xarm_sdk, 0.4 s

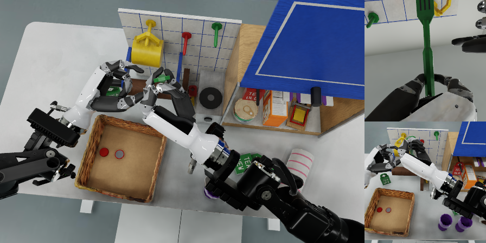R 416 57 328, 96 21 20, -22 97 6, 4, tips -3 153 189, -4 161 211, -19 118 166, -41 124 160, -62 131 156. L 406 105 280, 15 -95 28, 92 23 32, 35, tips 13 115 202, 14 170 216, 27 115 170, 49 119 164, 70 124 158. Camera 176 0 757, 32 3 -95, 13 -99 1
right.set_servo_cartesian([416.1, 57.3, 327.5, 15.4, 77.9, 28.1])
right.set_gripper_position(34)
right.move_thumb(-3.3, 153.3, 189.4)
right.move_index(-3.9, 161.2, 210.8)
right.move_middle(-19.5, 118.1, 166.2)
right.move_ring(-41.2, 123.5, 160.3)
right.move_little(-62.5, 131.1, 156.0)
left.set_servo_cartesian([406.1, 104.5, 279.7, 48.6, 65.1, -29.9])
left.set_gripper_position(311)
left.move_thumb(13.0, 115.0, 202.4)
left.move_index(14.0, 170.1, 215.7)
left.move_middle(26.9, 115.3, 169.8)
left.move_ring(48.7, 119.5, 163.8)
left.move_little(70.2, 124.4, 157.7)

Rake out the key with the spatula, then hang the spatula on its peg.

right.set_servo_cartesian([416.1, 57.0, 326.0, 15.5, 78.0, 28.1])
right.set_gripper_position(0)
right.move_thumb(-3.3, 152.4, 190.2)
left.set_servo_cartesian([409.6, 93.7, 285.5, 59.1, 61.5, -22.7])
left.set_gripper_position(289)
left.move_thumb(13.0, 114.4, 202.6)
left.move_index(14.0, 171.0, 215.7)
